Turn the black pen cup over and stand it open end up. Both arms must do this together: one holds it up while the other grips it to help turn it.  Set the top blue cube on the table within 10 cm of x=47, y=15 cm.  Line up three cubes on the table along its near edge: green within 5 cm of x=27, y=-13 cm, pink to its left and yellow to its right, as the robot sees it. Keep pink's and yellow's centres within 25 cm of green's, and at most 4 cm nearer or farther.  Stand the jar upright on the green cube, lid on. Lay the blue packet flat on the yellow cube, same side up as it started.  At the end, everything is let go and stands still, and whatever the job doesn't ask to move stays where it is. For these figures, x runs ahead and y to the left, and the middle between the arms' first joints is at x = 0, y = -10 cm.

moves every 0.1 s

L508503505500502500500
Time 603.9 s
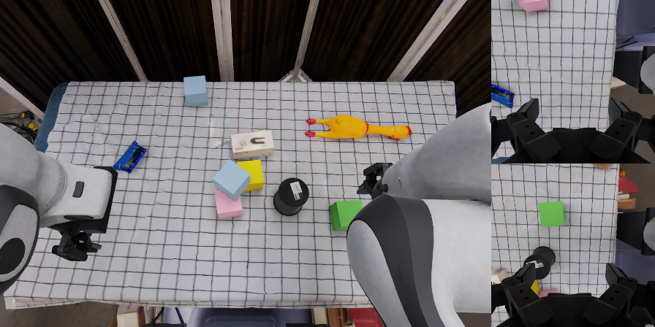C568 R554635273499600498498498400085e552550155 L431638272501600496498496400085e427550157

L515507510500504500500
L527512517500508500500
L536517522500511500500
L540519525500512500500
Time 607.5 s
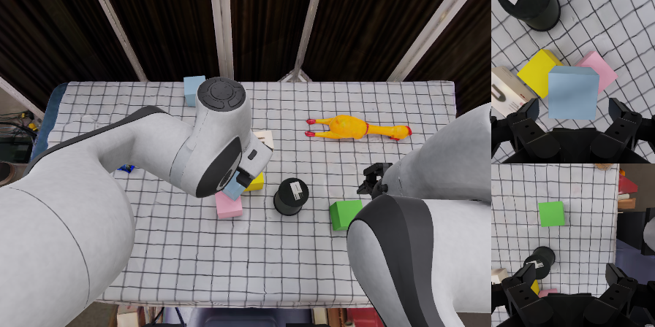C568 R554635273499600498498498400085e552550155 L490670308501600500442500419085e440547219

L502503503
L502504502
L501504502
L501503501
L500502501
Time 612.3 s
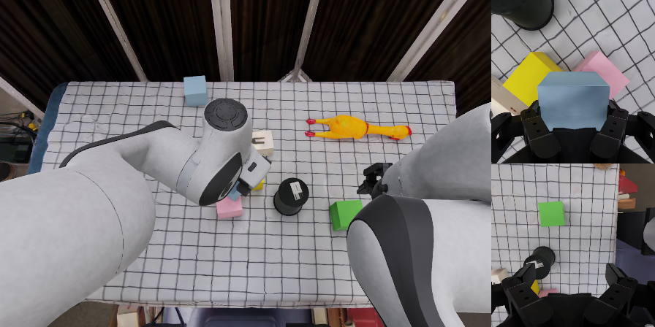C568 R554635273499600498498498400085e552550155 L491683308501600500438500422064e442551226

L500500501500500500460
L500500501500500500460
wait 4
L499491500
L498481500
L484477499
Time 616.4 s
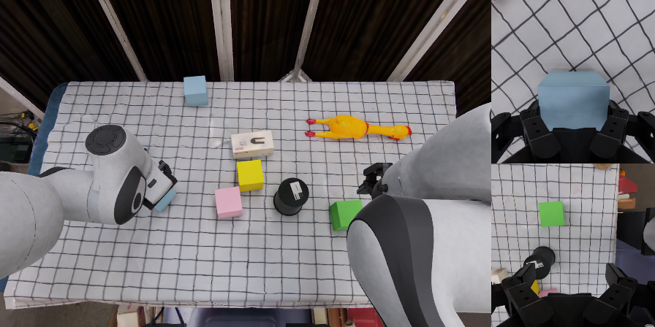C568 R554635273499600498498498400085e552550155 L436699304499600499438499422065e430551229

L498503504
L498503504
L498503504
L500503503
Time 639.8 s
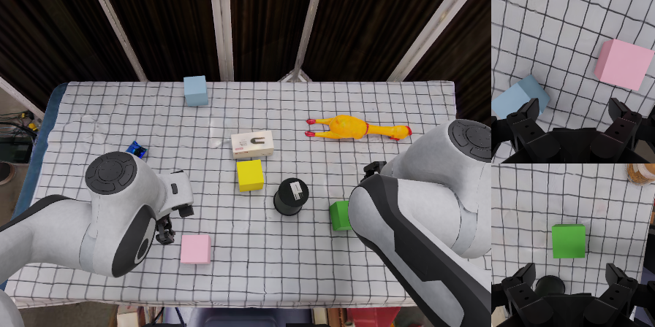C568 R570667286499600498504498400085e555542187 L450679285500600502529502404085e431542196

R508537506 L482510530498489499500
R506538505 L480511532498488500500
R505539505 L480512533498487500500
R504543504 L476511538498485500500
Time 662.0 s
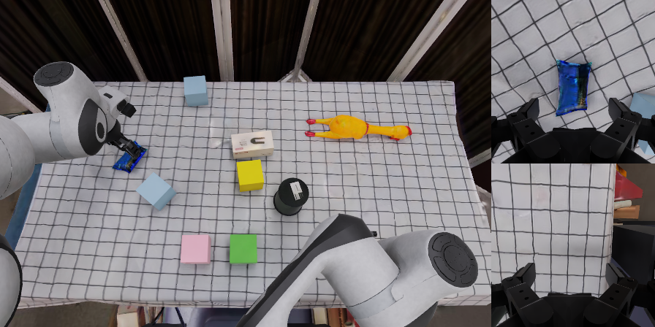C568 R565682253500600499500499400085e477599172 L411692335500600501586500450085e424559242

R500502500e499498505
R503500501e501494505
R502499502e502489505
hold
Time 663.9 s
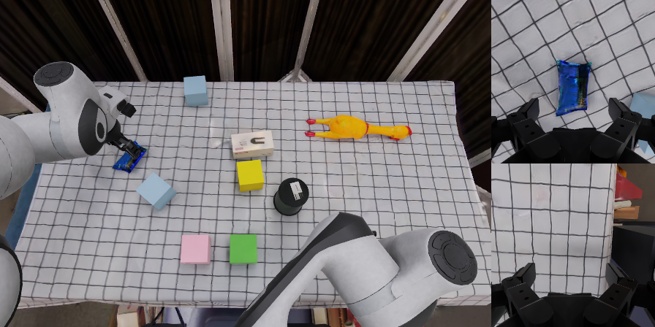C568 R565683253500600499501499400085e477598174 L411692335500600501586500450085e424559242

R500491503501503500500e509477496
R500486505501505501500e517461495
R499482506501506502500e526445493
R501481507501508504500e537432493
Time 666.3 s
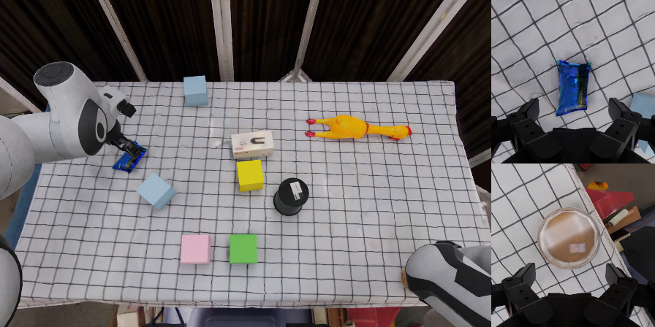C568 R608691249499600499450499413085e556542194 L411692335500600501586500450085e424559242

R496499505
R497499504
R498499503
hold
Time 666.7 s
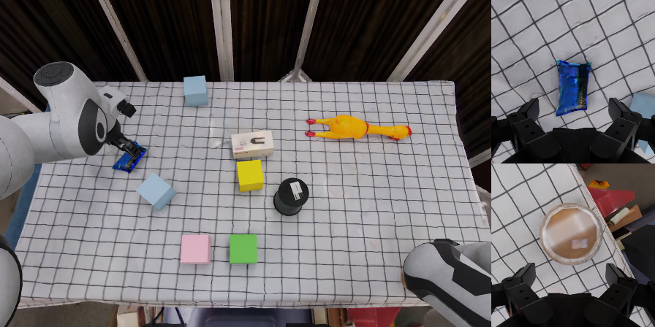C568 R607691250499600499450499413085e556542194 L411692335500600501586500450085e424559242

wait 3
R500506499
R501512499
R502519499
R503524498
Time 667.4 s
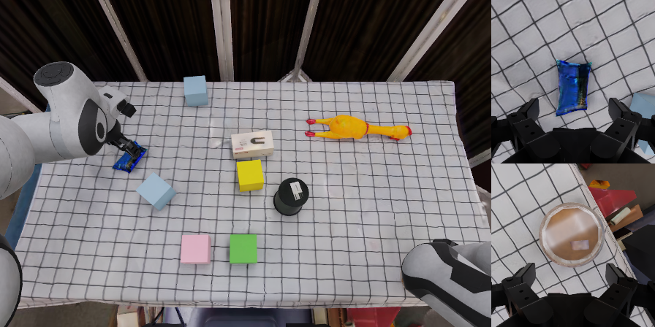C568 R607693250500600499450499413085e558542197 L411692335500600500586500450085e424559242

R507523496
R511519494
R515513493
R518507492
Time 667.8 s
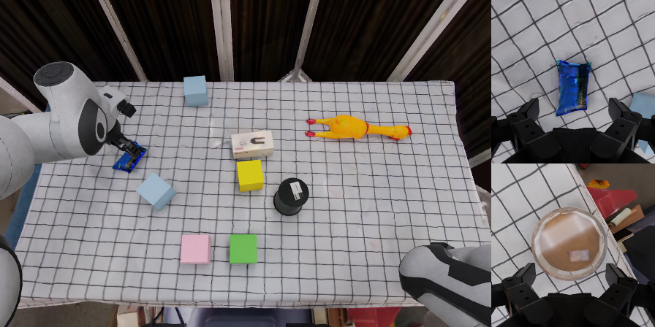C568 R609698249499600499449498414085e563543202 L411692335500600500586500450085e424559242

R515504494
R515502493
R513501494
R513501493
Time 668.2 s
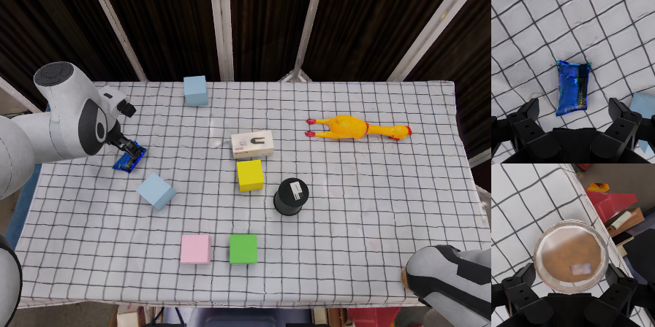C568 R612698247499600499449498414085e565543202 L411692335500600500586500450085e424559242

R510501494
R510501494
R510501494
R512501493
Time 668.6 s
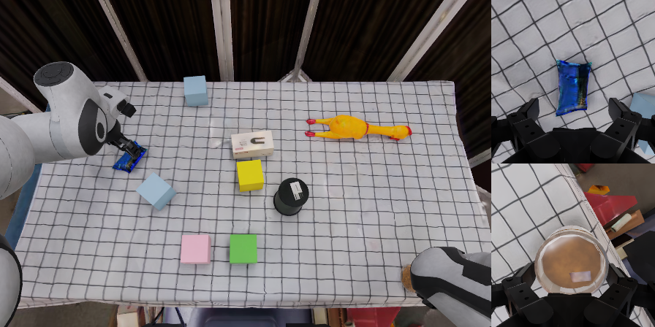C568 R614698246499600499449499414085e566544202 L411692335500600500586500450084e424559242

R511501494
R508501495
R506501496
R504501497
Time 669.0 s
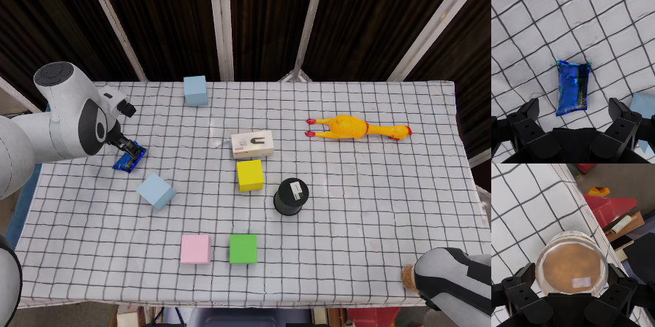C568 R615698246499600499448499414085e566544202 L411692335500600500586500450084e424559242

R504501497
R504501497
R503501498
R502501499
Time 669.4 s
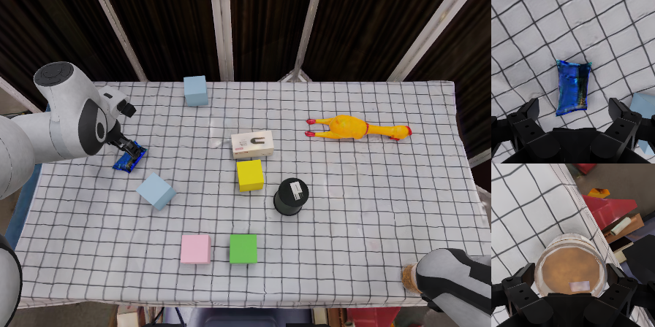C568 R616698245499600499450499414085e567544202 L411692335500600500586500450084e424559242

hold
hold
R499500502
hold
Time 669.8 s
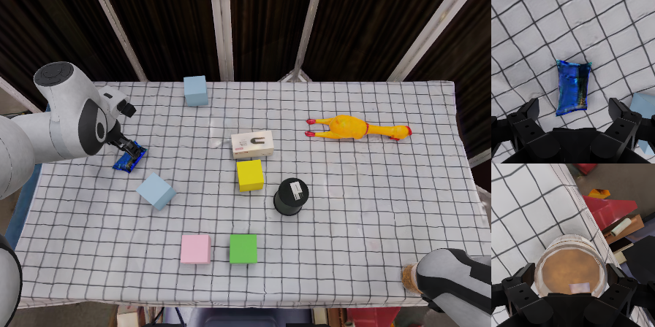C568 R617699245499600499450499413085e567544203 L411692335500600500586500450084e424559242

hold
hold
hold
hold
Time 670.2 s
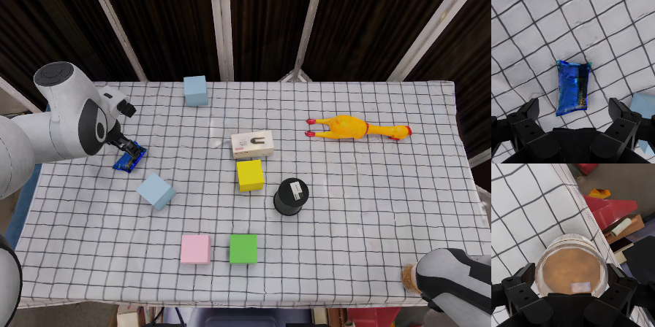C568 R616699245499600499451499413085e567544203 L411692335500600500586500450084e424559242

R499500500500500501460
R499500500500500501460
R499500500500500501460
R499500499500500501460
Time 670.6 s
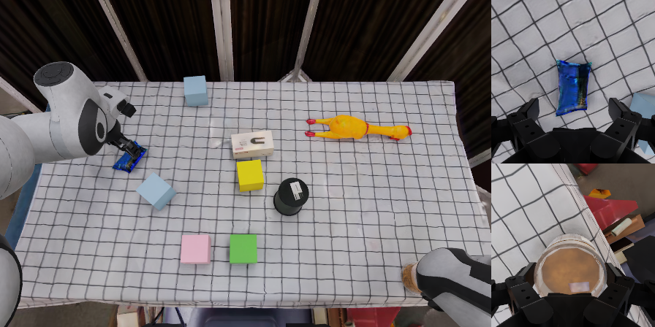C568 R617698245499600499450499413081e567544203 L411692335500600500586500450084e424559242

R499500499500500501460
R499500499500500501460
R499500499
R498500499
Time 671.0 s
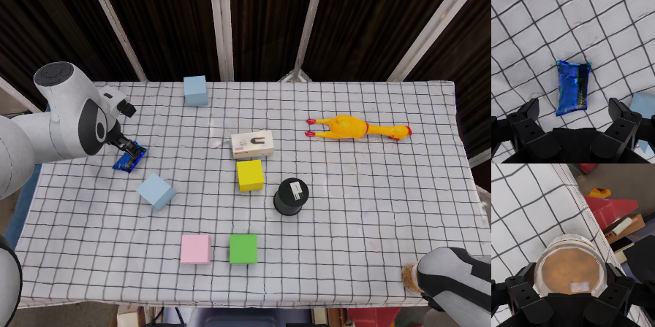C568 R617698245499600500450499413081e567544203 L411692335500600500586500450084e424559242

R498500499
R498500499
R498491500
R498482500
R485470507
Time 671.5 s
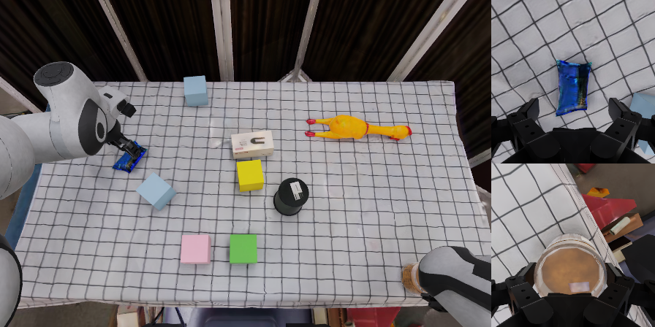C568 R616698245497600498450497413081e565543201 L411692335500600500586500450084e424559242

R473457515500498499490
R463459523501498498490
R456464525502498497490
R452473523502499497490
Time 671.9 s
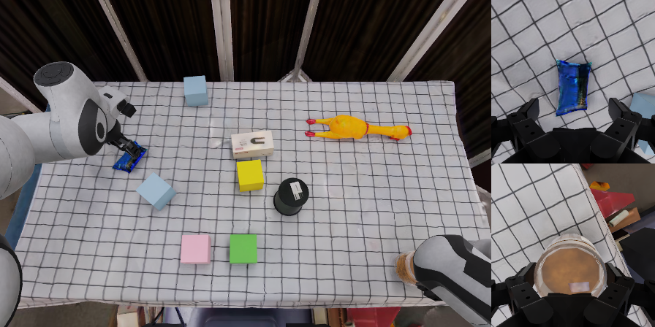C568 R607689252497600498454497411081e556542195 L411692335500600500586500450084e424559242

R463483512
R464487511501500498490
R464488512
R460488516501500499490
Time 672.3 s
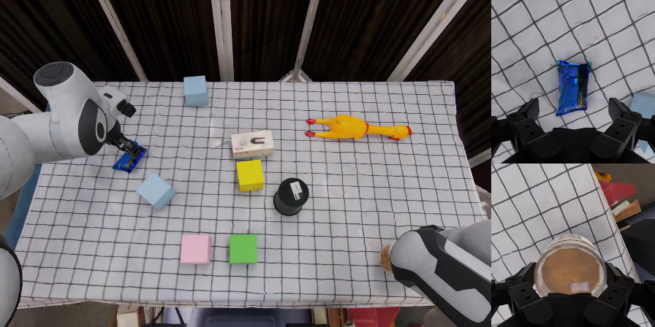C568 R598686257498600498456497410081e551542191 L411692335500600500586500450084e424559242

R468489513
R466488512
R464488512501500498490
R459487514
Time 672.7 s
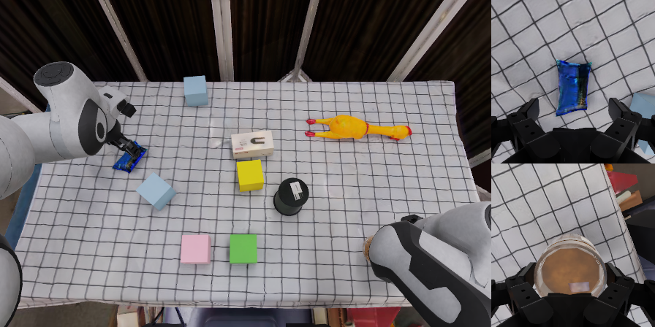C568 R586684263497600498458497409081e548542189 L411692335500600500586500450084e424559242

R467488510
R466487510501500498490
R465487509
R459486511501500499490
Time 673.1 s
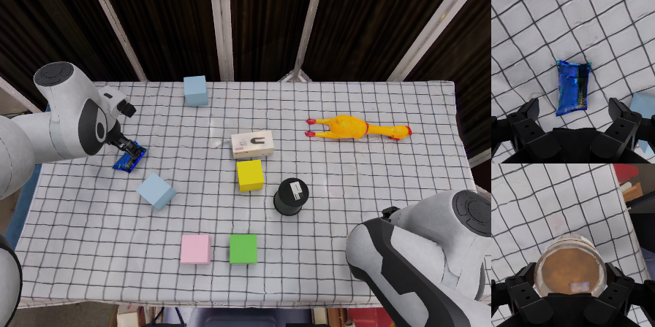C568 R577683267498600498460497408081e546542187 L411692335500600500586500450084e424559242

R468488509
R466487508501500499490
R465486508501500498490
R459486508
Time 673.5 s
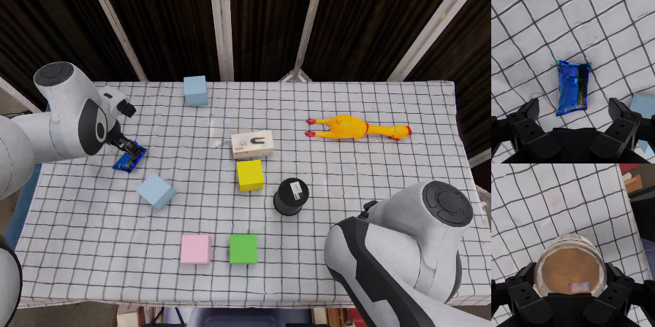C568 R564681270498600498463497407081e544543184 L411692335500600500586500450084e424559242

R468487506501500498490
R466487505
R464486503501500499490
R458486503
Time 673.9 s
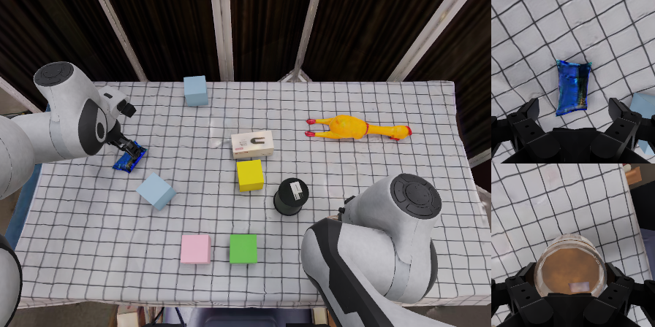C568 R553679272498600497466497406081e543543182 L411692335500600500586500450084e424559242

R467487502
R466487500502500498490
R465487499
R459486498502500499490
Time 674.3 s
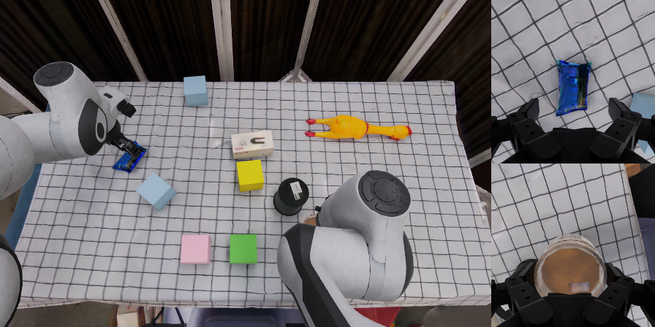C568 R541677272498600498468497405081e542543180 L411692335500600500586500450084e424559242

R468487498
R467487496501501499490
R466487494501501498490
R460486493501500498490
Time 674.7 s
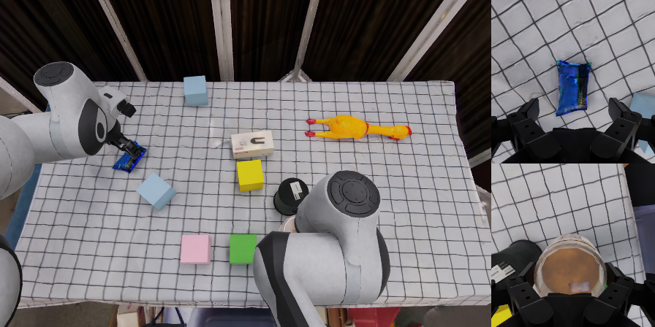C568 R530676271498600497470497405081e541544177 L411692335500600500586500450084e424559242

R469488495
R468487494
R466487493502501499490e494505481
R461487491e494505482
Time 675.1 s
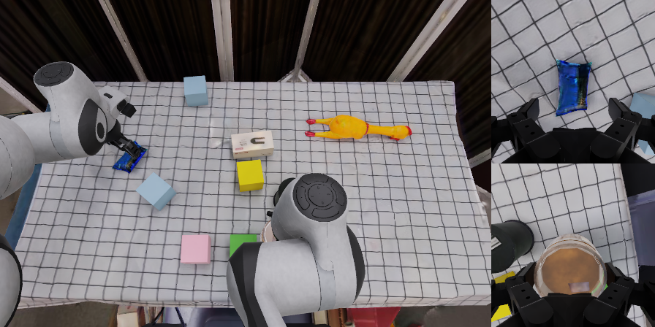C568 R520674270498600497472497404081e541544176 L411692335500600500586500450084e424559242

R470488493
R469490493502501498490
R468492493502501498490
R465493493502500498490
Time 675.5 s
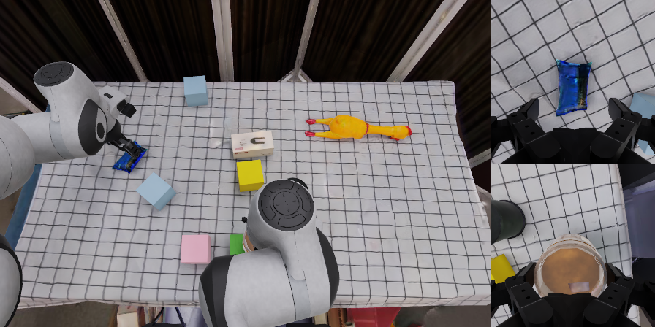C568 R508672267498600498475498403081e539545174 L411692335500600500586500450084e424559242

R472494494
R477502496
R483509498
R486513499
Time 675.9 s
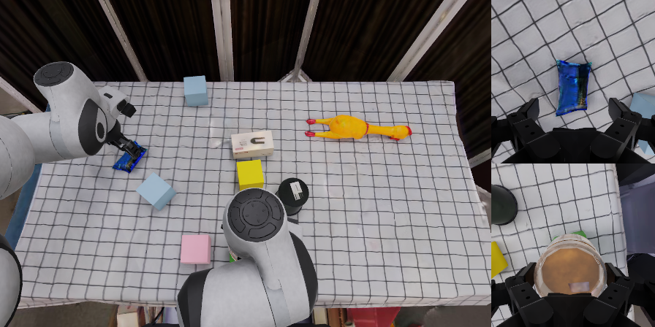C568 R501672265499600498477498403081e539545174 L411692335500600500586500450084e424559242

R491511503
R495511506502503500490
R499511508502503500490
R501511509502503500490
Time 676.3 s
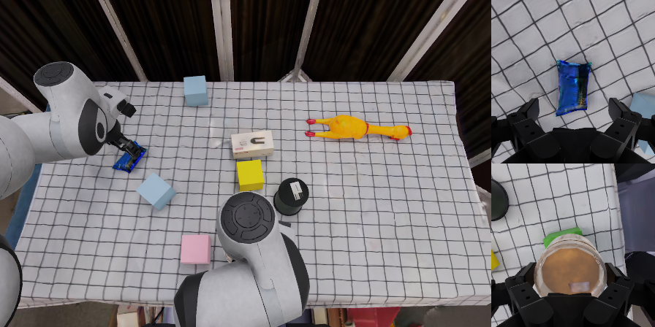C568 R498676263498600496477496403081e538544179 L411692335500600500586500450084e424559242

R502508509503503499490
R503508508503502499490
R503508508503502499490
R504509508504502498490
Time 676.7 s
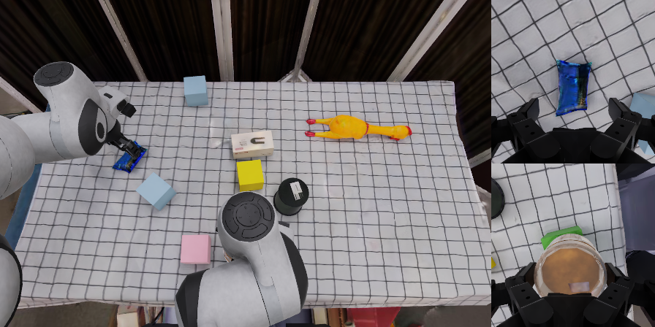C568 R497678263497600496476495403081e538544182 L411692335500600500586500450084e424559242

R505509508504502498490
R505507508504502498490
R506504508504502498490
R507502508504502498490
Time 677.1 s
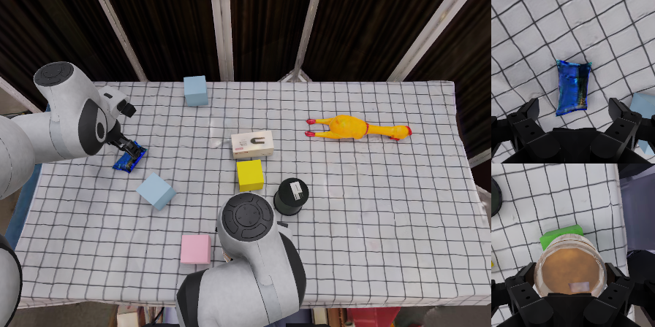C568 R497680263497600496476495403081e538544184 L411692335500600500586500450084e424559242

R507501508504502498490
R507501508504502498490
R506501506503502498490
R505501503
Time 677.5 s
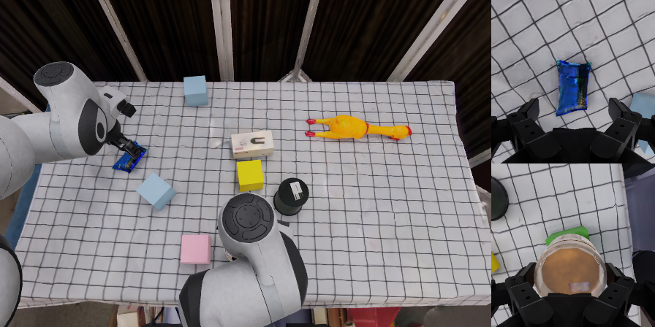C568 R498680265498600498475498403081e538543185 L411692335500600500586500450084e424559242

R503501501
hold
hold
hold
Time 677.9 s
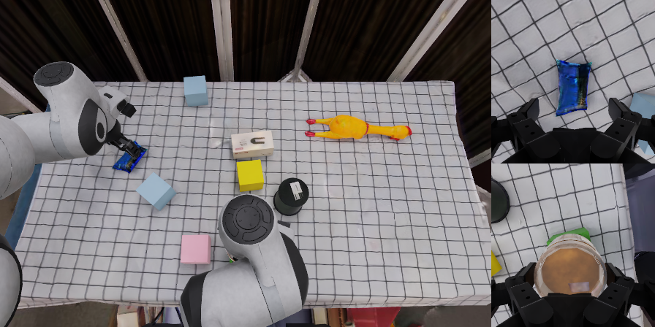C568 R498681265499600499474499403081e538544185 L411692335500600500586500450084e424559242

hold
R500499500500500500514
R500499500500500500505
R500499500500500500505
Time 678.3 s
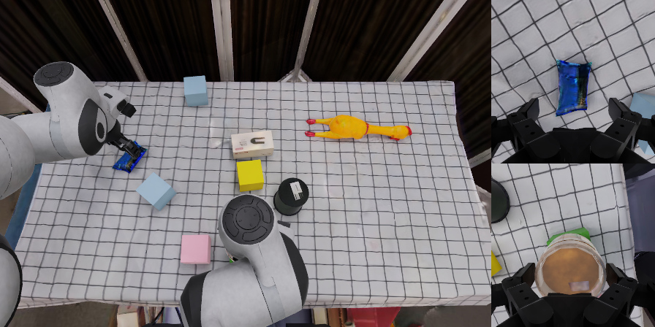C568 R498681265499600499474499403085e538544185 L411692335500600500586500450084e424559242

hold
hold
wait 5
R500490500
R500480500
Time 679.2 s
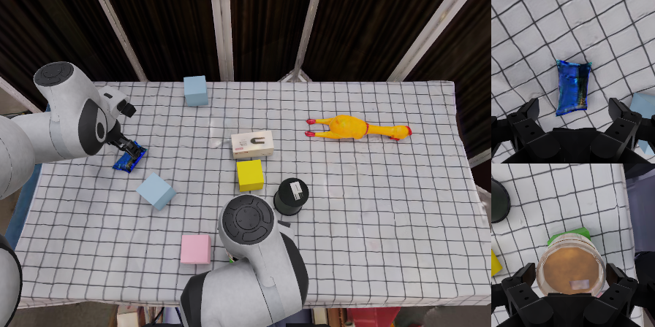C568 R499680266499600499474499403085e538544184 L411692335500600500586500450084e424559242

R501473512500497500500
R501469524499494500500
R501470531498492500500
R503479539497490500500
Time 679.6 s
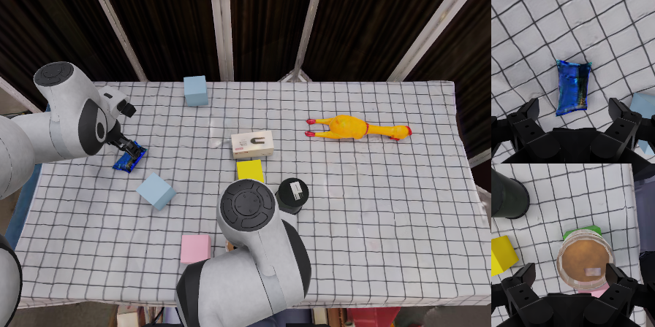C568 R499672272500600502478502402085e538544182 L411692335500600500586500450084e424559242

R504489544496489501500
R503497547496488501500
R500503537494490502500
R498507539494490502500
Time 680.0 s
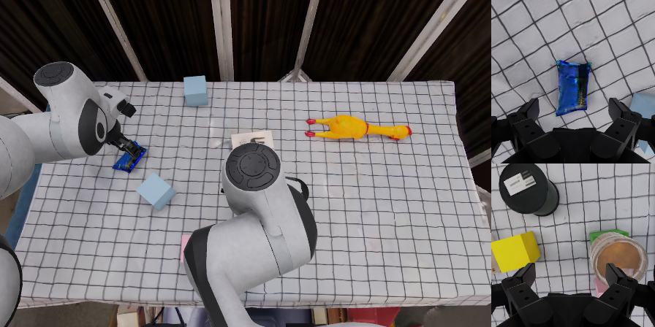C568 R502669285501600503487503401085e539543191 L411692335500600500586500450084e424559242

R497509541494489502500
R497509546495488502500
R497509539495490502500
R497514541495490502500
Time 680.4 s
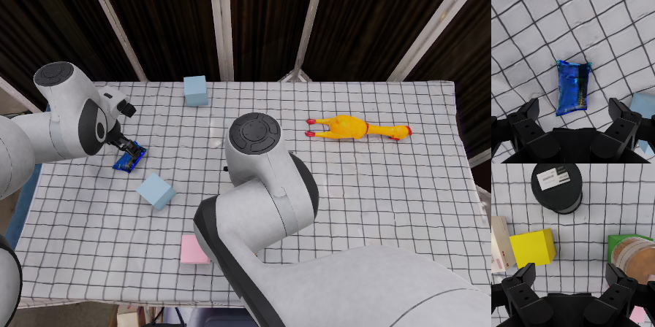C568 R503670297501600503496503400085e542544204 L411692335500600500586500450084e424559242

R498518542495489502500
R498521546495488502500
R498519538495490502500
R498525534495492502500
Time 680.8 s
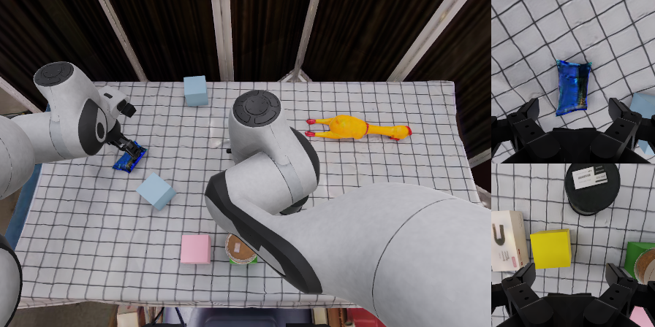C568 R504674308501600502505502400085e547546217 L411692335500600500586500450084e424559242

R498529528496493502500
R498530525496493501500
R497529522497494502500
R495526520497495502500
